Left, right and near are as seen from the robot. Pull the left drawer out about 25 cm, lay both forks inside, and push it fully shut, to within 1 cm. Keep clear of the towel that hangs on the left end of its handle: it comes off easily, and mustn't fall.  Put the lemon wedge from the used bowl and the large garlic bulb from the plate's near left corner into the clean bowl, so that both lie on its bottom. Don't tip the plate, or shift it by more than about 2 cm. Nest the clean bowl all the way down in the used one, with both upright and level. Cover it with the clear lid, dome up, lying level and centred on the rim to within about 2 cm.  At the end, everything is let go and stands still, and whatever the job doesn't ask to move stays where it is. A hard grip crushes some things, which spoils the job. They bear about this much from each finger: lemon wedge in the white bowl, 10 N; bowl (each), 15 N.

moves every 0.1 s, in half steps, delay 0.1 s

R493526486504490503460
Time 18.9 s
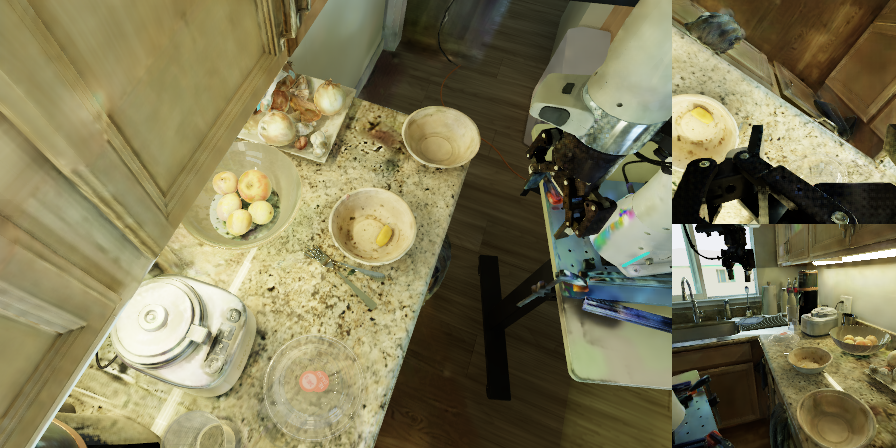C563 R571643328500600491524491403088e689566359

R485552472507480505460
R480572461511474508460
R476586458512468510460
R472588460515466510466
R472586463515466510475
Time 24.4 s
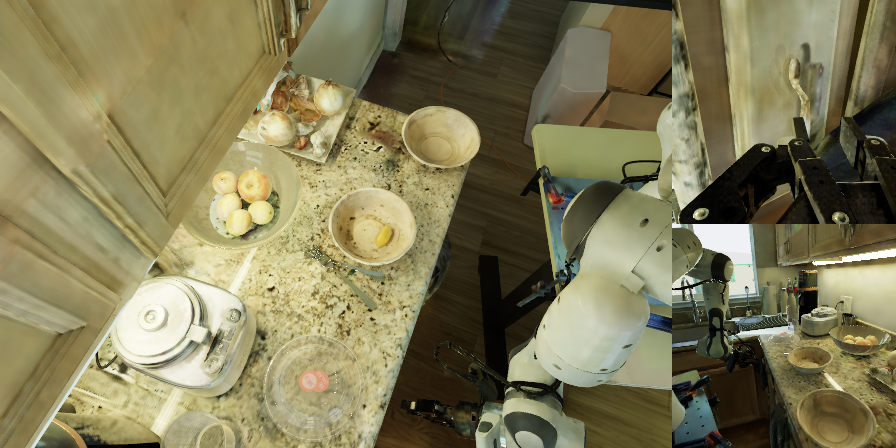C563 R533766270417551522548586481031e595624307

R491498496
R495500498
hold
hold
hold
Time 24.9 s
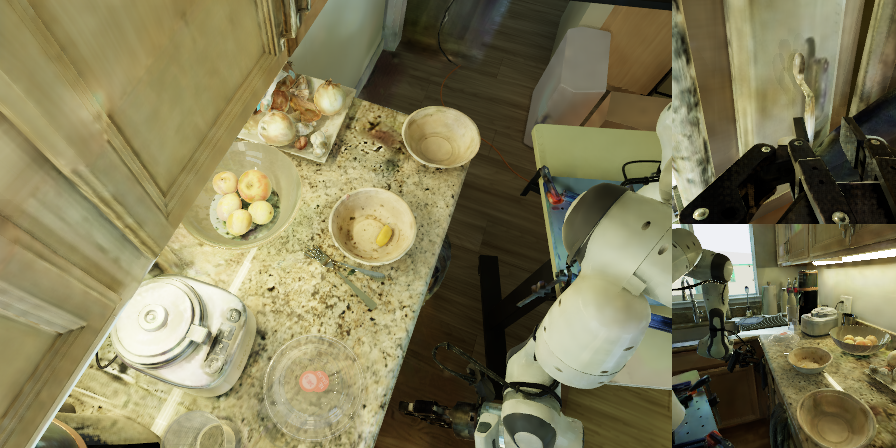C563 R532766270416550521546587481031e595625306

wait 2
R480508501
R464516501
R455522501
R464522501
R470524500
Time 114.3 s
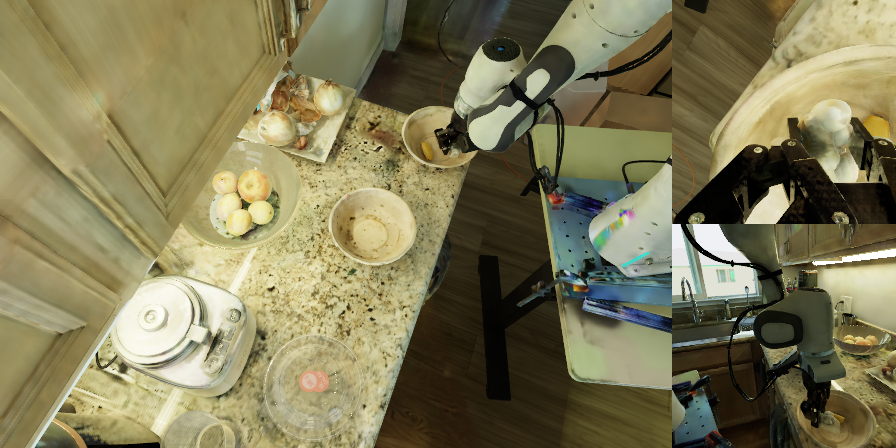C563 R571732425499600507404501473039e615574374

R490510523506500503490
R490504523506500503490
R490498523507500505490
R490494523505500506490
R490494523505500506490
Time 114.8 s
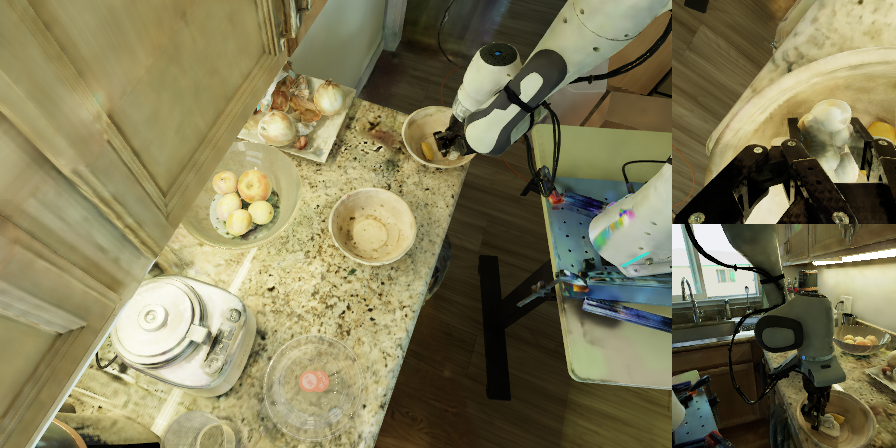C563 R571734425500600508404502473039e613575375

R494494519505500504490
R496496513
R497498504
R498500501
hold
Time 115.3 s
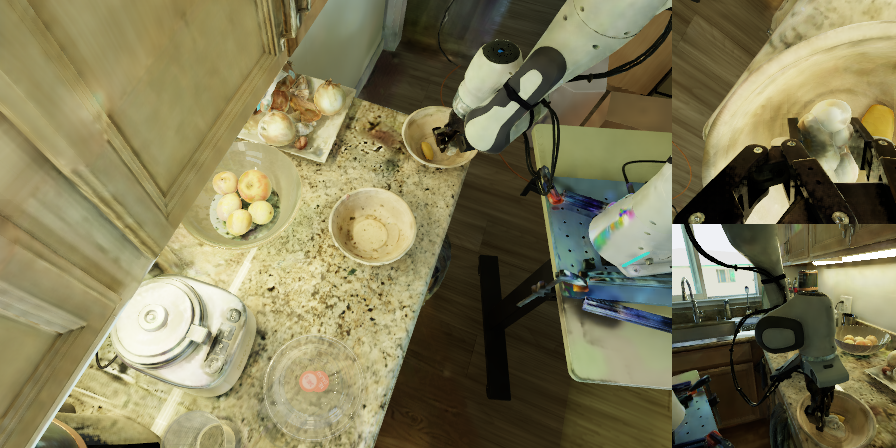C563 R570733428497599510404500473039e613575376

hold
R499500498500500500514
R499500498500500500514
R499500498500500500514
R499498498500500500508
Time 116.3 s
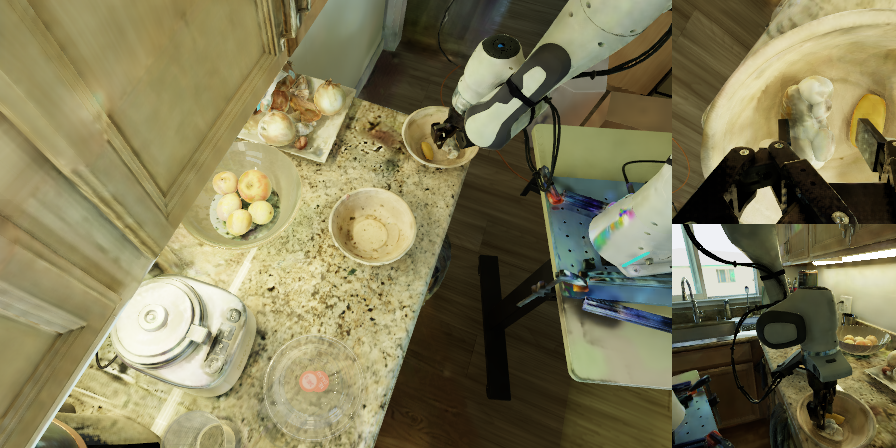C563 R568729429497600509405500470053e616573374

R514400513473458501473
R519434533472454508476
R521464545471456513486
R516488552471456518495
R510502553471456518500
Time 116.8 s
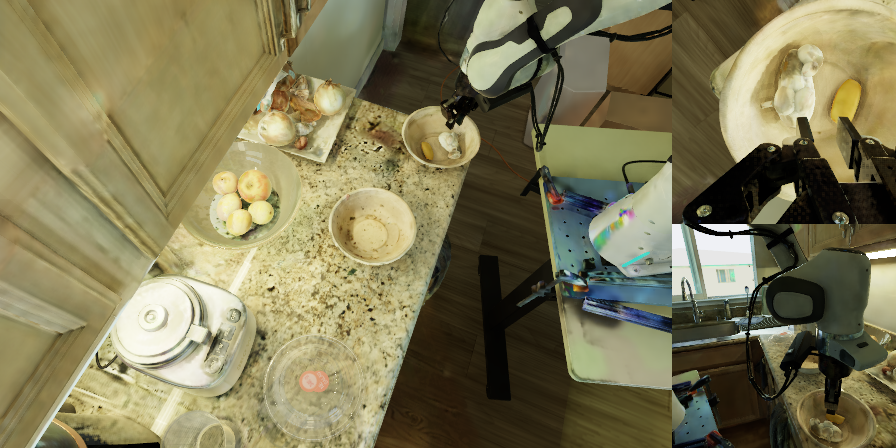C563 R569715434493599493416490447025e627568376

R503508557471456518500
R499512559472456519500
R498514562470456520500
R498514564470456520500
R499514566470456520500
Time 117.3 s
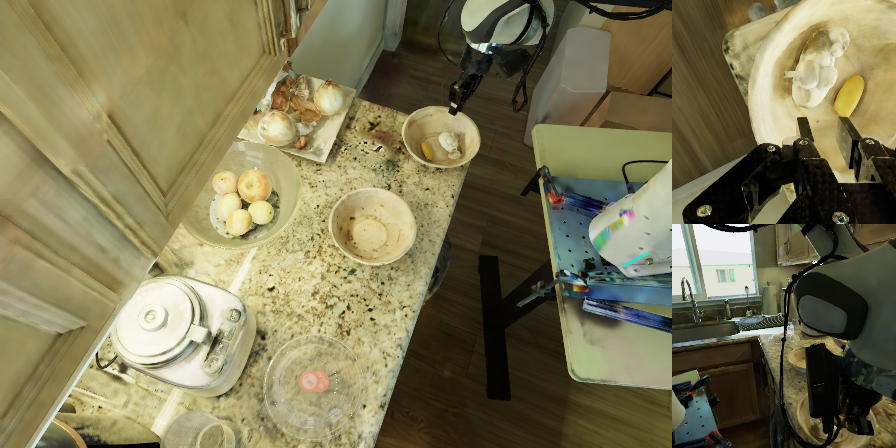C563 R571715444484595473436470429025e625572386

R499512566470456520500
R496512549478468514500
R496512545479472511500
R497510538481474510500
R498506535481476510500
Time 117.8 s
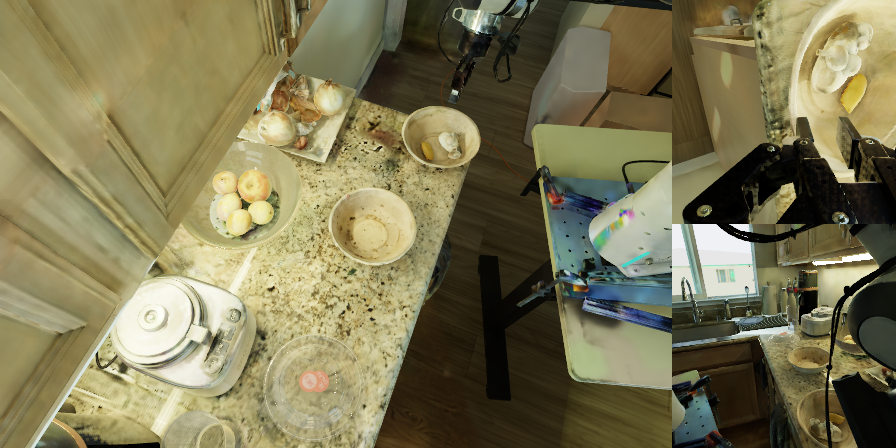C563 R571716454482588456459453422025e621581398

R502504530485482506500
R506510524487484505500
R508512516487484505500
R508516511486484503500
R510516511486484503500
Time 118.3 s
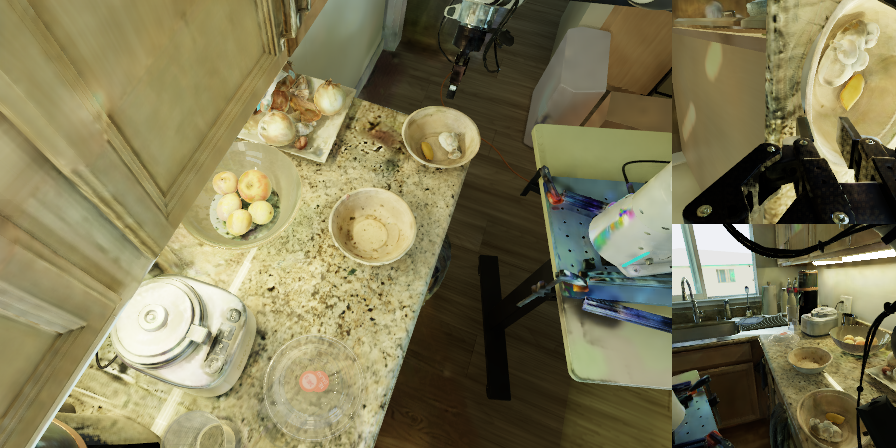C563 R570718458481583448472445422025e620588406

R511518512488484502500
R513516511489484501500
R515510510490488498500
R515504508494492497500
R518498504495496496500
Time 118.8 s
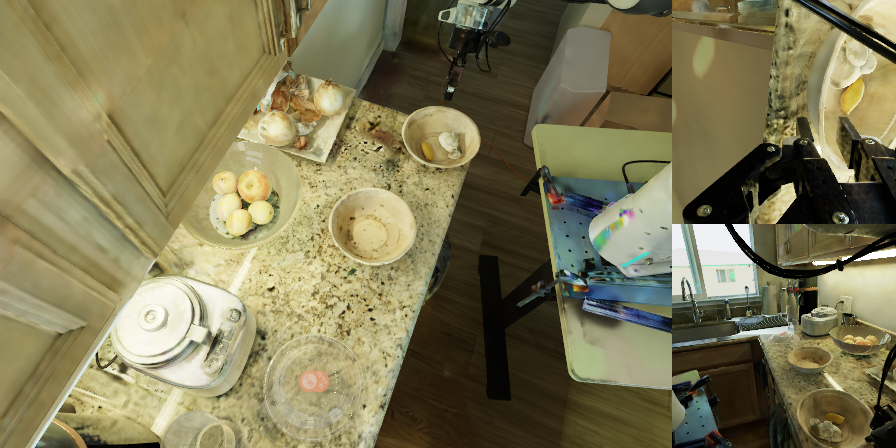C563 R569721460482579442481439423025e619594411

R519496501496496493500
R518494500496498493500
R518494500496498493500
R518496500496498493500
R514498502499500494500
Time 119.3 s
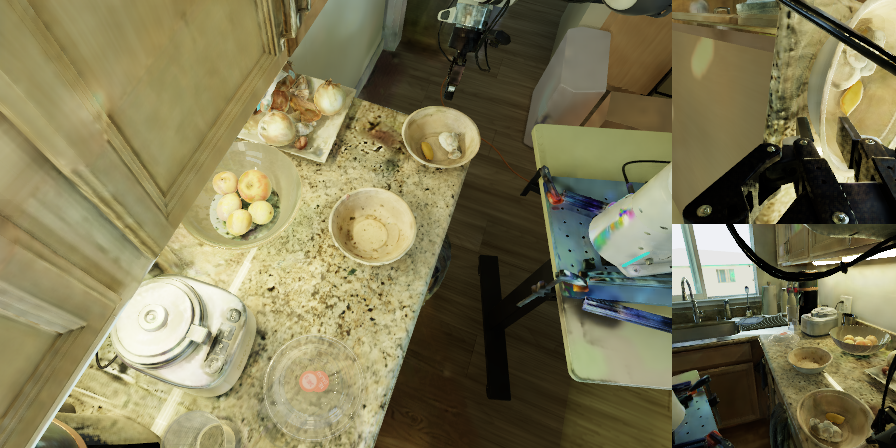C563 R570721460483579441482439423025e619595412

R507500501
hold
hold
hold
hold
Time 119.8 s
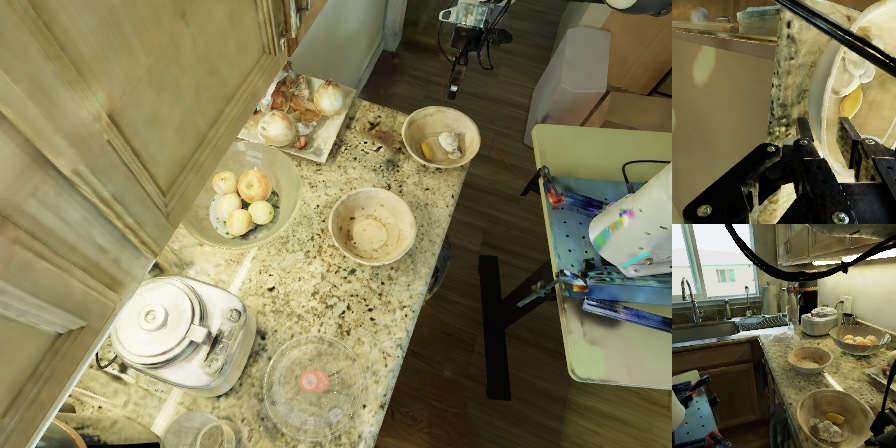C563 R572721460485579440481438424025e619595412

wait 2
R497514490
R493530479
R491540471
R490546469
R491540471
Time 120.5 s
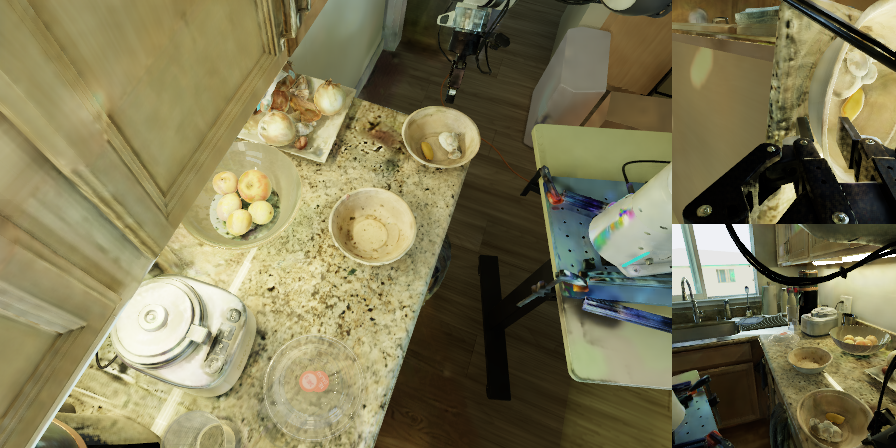C563 R571724458485578440480438424025e618596412

R493532474
R493526479
R492522481
R493520483
R493520483
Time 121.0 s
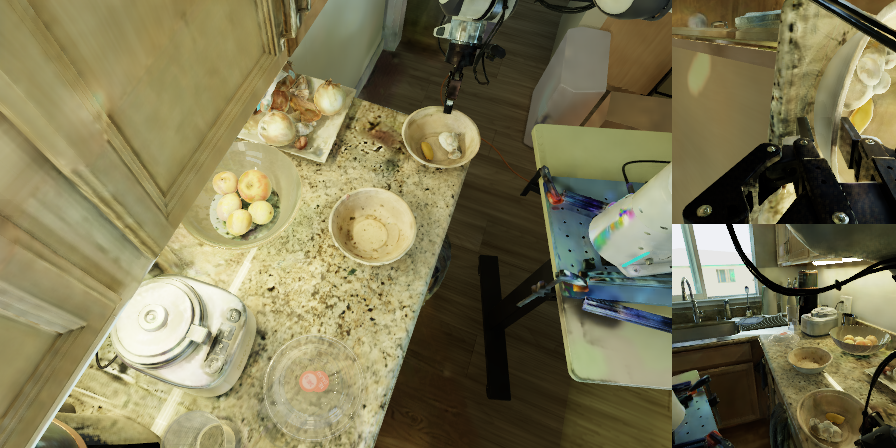C563 R570729455487579440480438424025e617597412

R491520482
R492518484
R492514489503502505500
R493510490501502506500
R492506493501504506500
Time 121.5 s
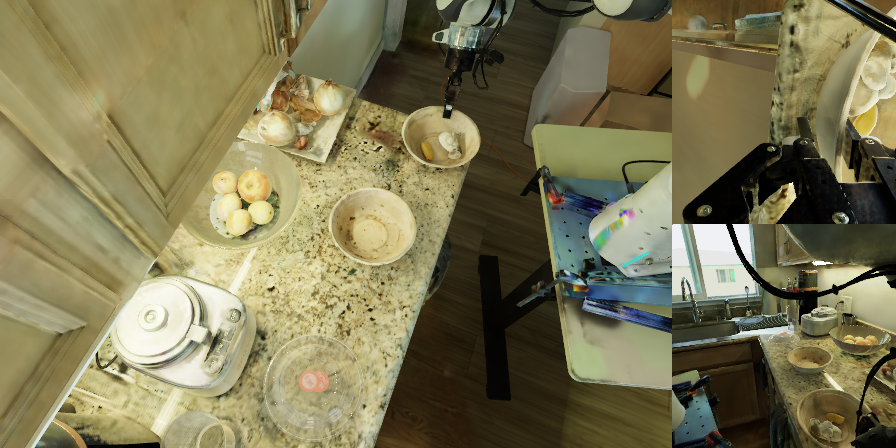C563 R570731453488579440480438424026e616598412

R493506495501504506500
R493504495501504506500
R495504496
R498504496502500504485
R501500497502498504485
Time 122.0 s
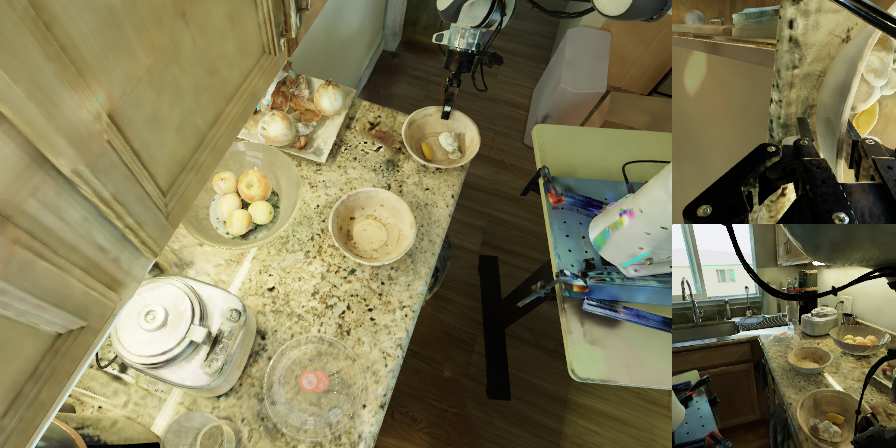C563 R569732452485578440480438424024e616598412

R502498499503498501488
R503496501
R503496501
R503494501
R503494501
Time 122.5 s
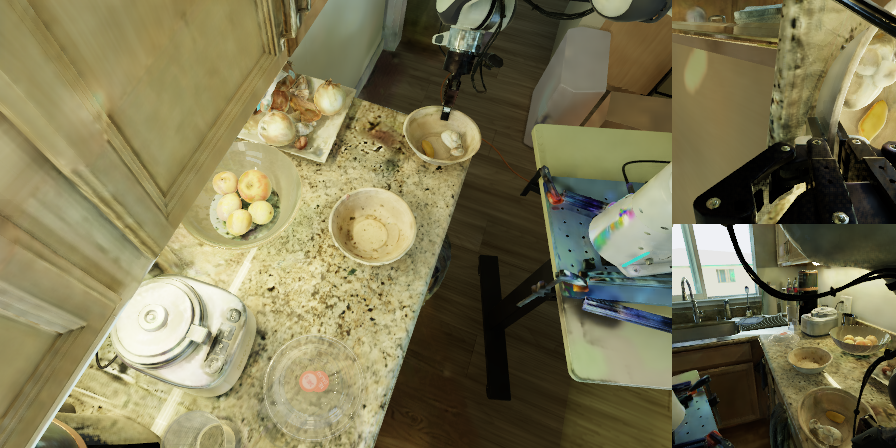C563 R569732452485579440481439424010e616598412

R503494501
hold
hold
hold
hold
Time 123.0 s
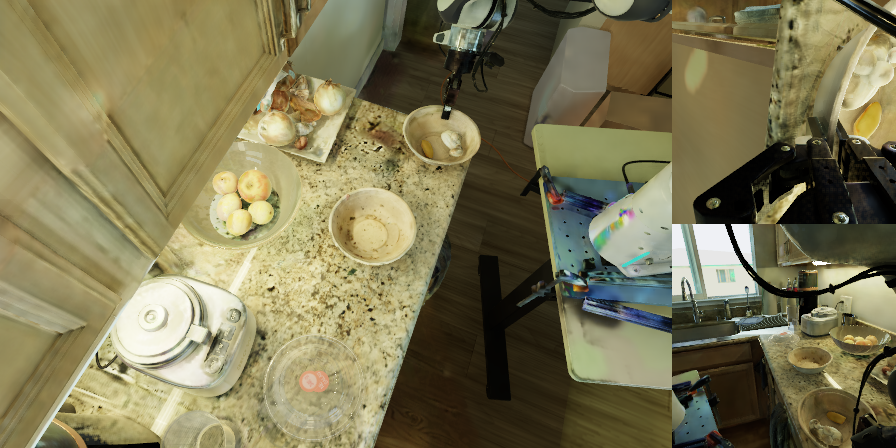C563 R569731452485579441481439423010e616597412

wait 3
R499502498492500502500
R499502498484500504500
R498502496476500506500
R496504500472500508500
R493506504471500509500
R488506504469500510500
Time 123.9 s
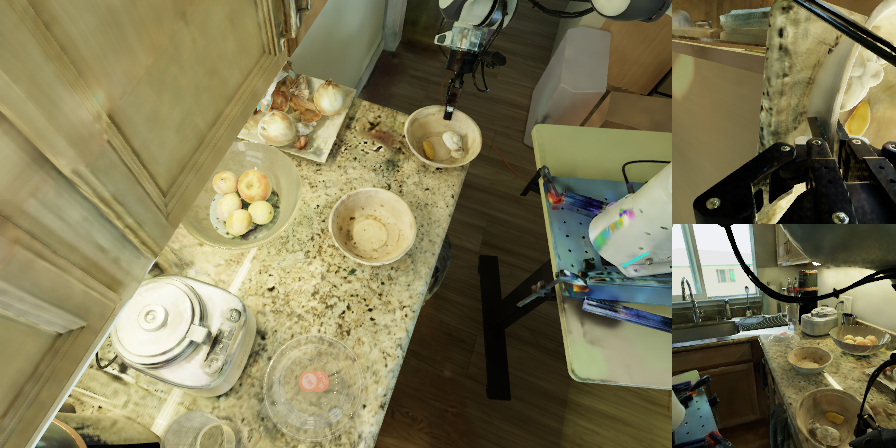C563 R571731451484574435481433428011e617599414

R486504503469500510500
R483502502469500510500
R484494504475500509500
R483486507483500507500
R485468506488500504500
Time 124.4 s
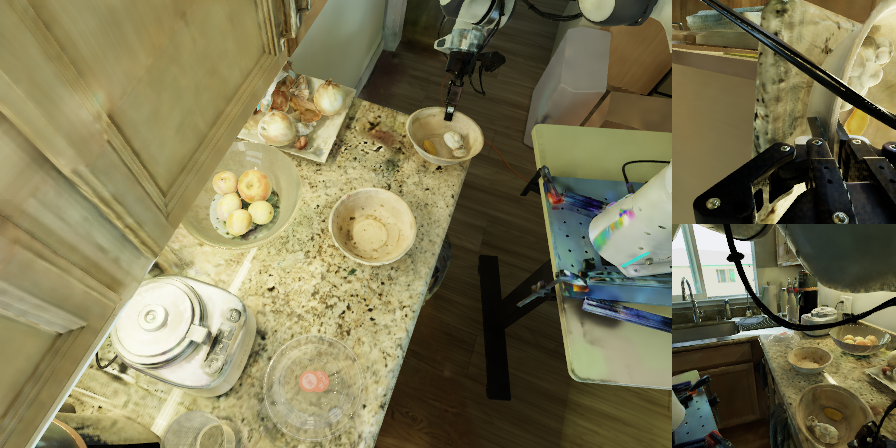C563 R571731450482564426484423438011e618606419

R485450506491500505500
R488430502498500501500
R492412502506502499500
R495396498517502493500
R501388493526502489500
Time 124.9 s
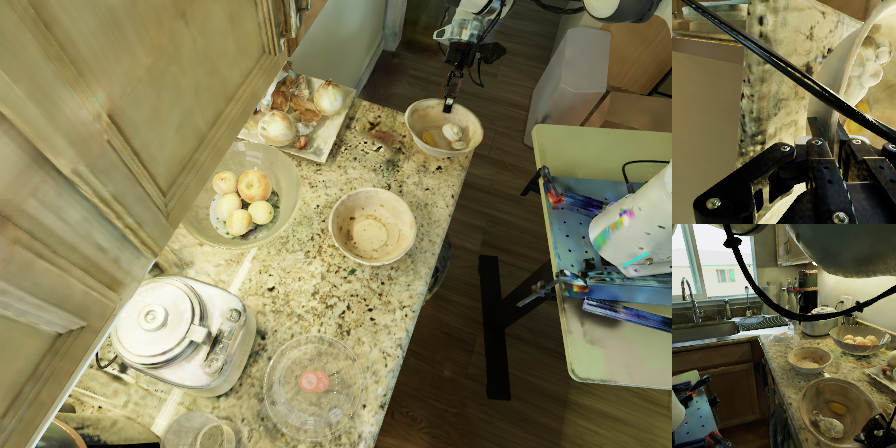C563 R568724452480565426486424437011e619603418

R507418487522502486500
R512448480514500488500
R517478480506500490500
R519500485502502490500
R519508492499502489500
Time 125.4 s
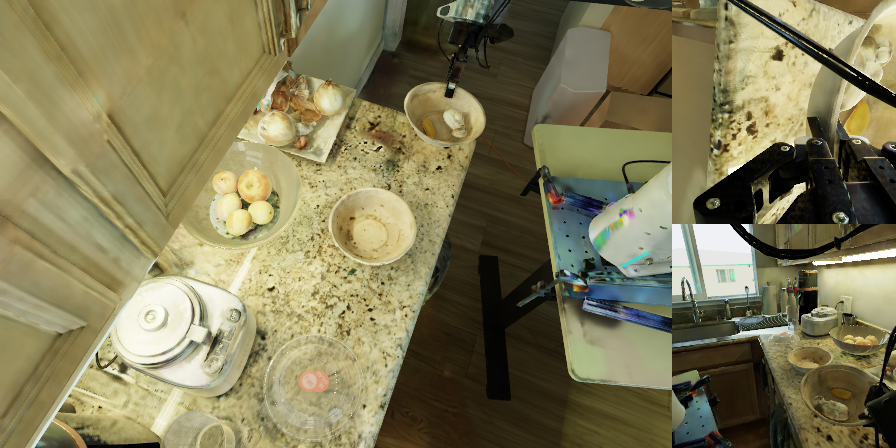C563 R567711452481573434485432429011e621590409

R516504496500500491500
R509500500499500494500
R501496502
R499494503
R496494502
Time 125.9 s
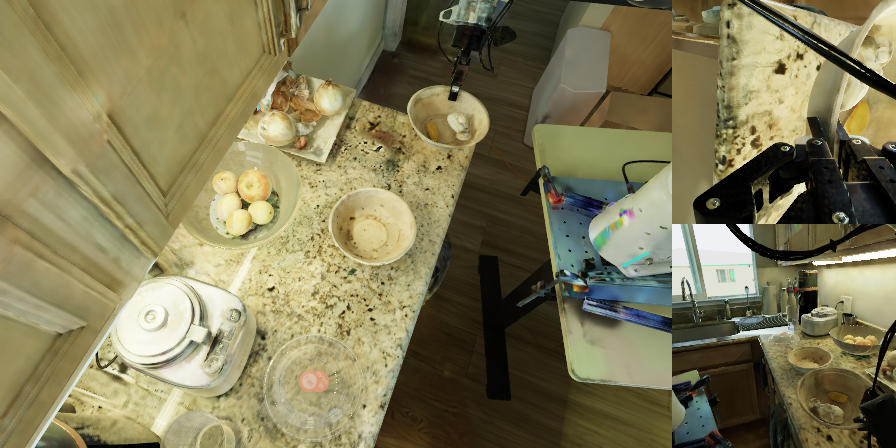C563 R569712451483573434482432429011e621590409

R496494502
R496496502
R496498500
hold
hold
hold
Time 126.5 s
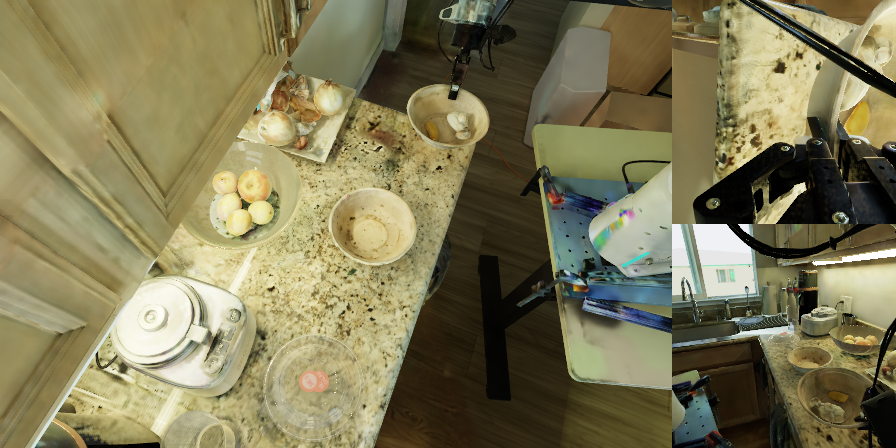C563 R569712451483574434482432429011e621590408

hold
hold
hold
hold
hold
hold
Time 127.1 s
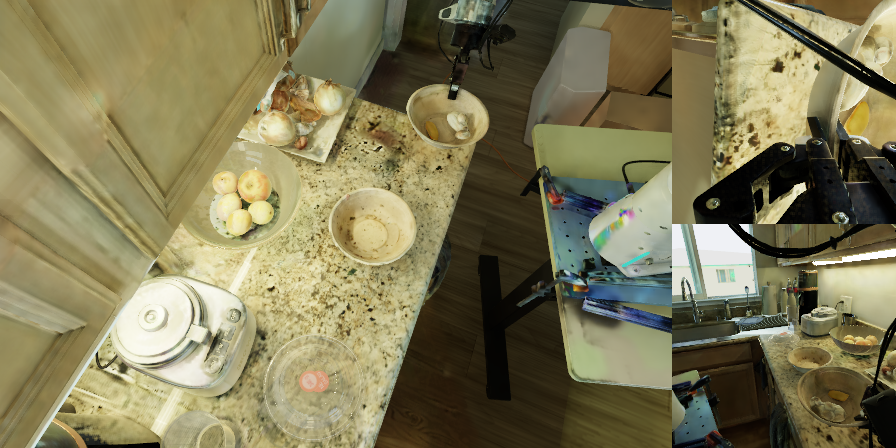C563 R569711451483573434482432429011e621590408

R484502479
R467502454501500497500
R458502441
R449504425
R446502418506502499500
R451498424506504499500
R449494420507506501500
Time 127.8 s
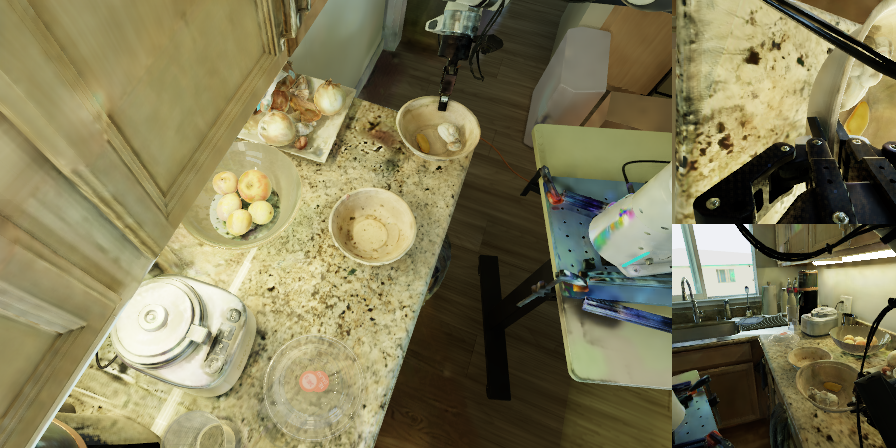C563 R561713441487573433482432429011e618589406

R448492419505508502500
R454492425505508502500
R452492421505508502500
R448494419505508502500
R454494425506508503500
